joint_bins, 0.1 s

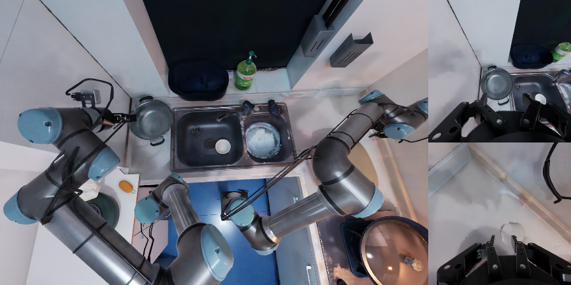R joints -141 -141 -45 -79 85 -185, 410 -969 143, -1 -13 -99, -72 -69 10, 44. L joints -45 -53 -112 -85 70 -138, 373 271 416, 48 0 -88, 0 -100 0, 88. Camera 106 -89 990, 27 0 -96, 1 -100 0

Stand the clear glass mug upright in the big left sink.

128 125 125 133 128 128 130 128 128 128 128 128 128 255
